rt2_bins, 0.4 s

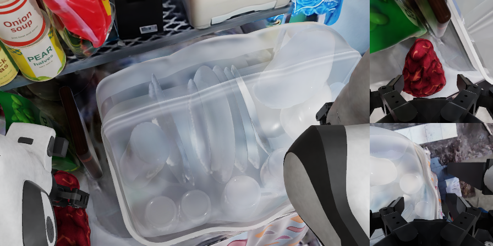R 326 -232 304, -2 -1 -100, -100 -1 2, 85. L 361 220 173, 12 -2 -99, -26 -97 -1, 85. Camera 131 7 983, 40 -4 -92, -10 -99 0

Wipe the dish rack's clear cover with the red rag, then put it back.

0 128 128 128 128 128 128 0 128 129 127 128 128 128 0
